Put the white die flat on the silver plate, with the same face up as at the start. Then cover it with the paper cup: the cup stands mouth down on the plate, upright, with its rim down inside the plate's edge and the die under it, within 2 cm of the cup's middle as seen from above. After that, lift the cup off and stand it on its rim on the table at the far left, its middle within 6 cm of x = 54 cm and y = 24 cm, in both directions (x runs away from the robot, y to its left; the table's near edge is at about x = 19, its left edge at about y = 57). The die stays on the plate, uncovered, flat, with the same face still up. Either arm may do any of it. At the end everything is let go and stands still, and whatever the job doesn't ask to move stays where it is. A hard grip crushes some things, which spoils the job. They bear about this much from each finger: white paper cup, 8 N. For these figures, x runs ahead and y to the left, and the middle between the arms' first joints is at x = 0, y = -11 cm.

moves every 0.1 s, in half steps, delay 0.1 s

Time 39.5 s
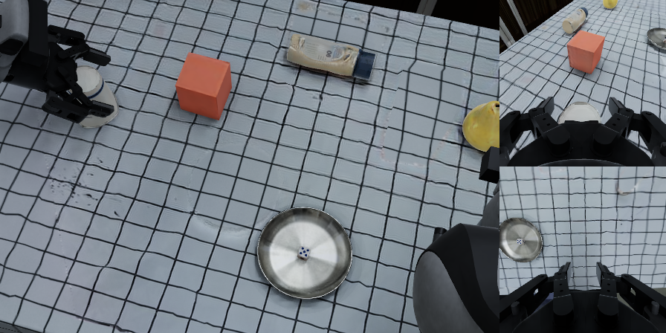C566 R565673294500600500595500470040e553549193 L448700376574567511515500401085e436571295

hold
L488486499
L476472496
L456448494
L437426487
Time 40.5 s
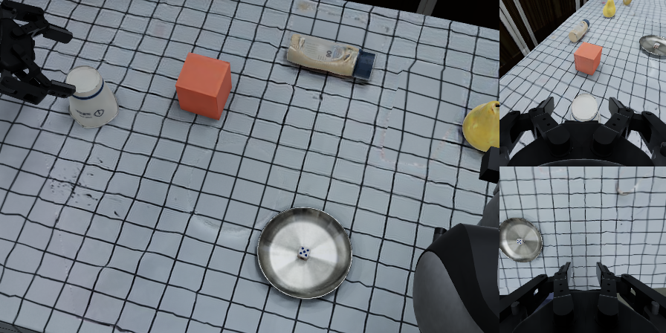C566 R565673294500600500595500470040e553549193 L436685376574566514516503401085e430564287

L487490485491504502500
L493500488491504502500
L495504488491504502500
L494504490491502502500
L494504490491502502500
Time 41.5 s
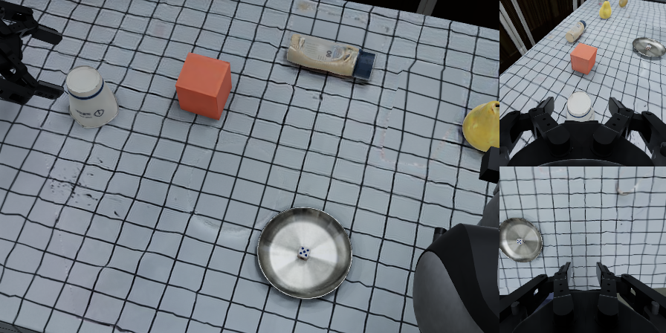C566 R565673294500600500595500470040e553549193 L434682373574567511515500401085e429563285

L501500506
L501502504
L500504502
L500504502
L500504500
L500504500
L500504500
L500504502
L500504502
hold
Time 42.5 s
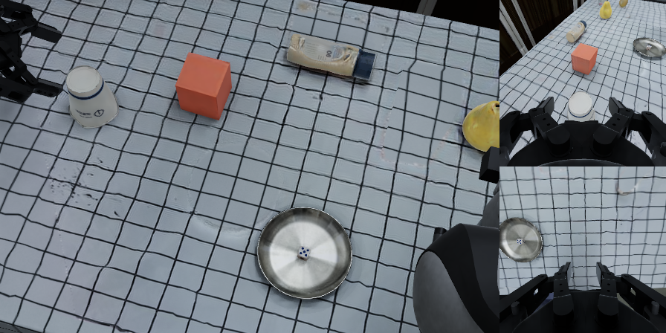C566 R565673294500600500595500470040e553549193 L434682374574567511515500401085e429563285

hold
hold
hold
hold
hold
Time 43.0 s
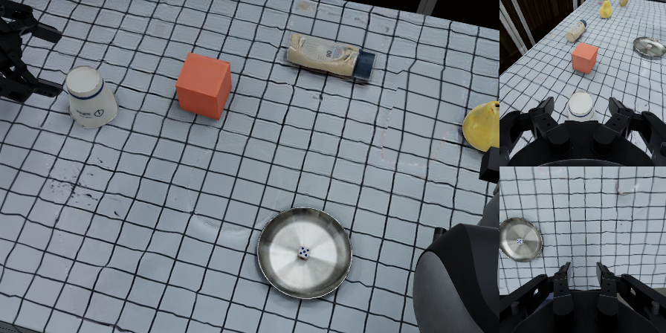C566 R565673294500600500595500470040e553549193 L434682374573567511515500401085e429563285

hold
hold
hold
hold
hold
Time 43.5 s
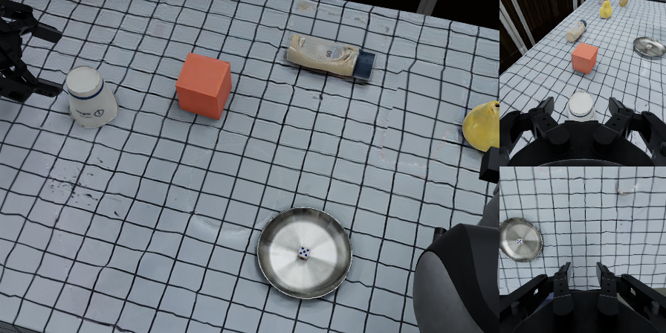C566 R565673294500600500595500470040e553549193 L434682374573567511515500401085e429563285

done
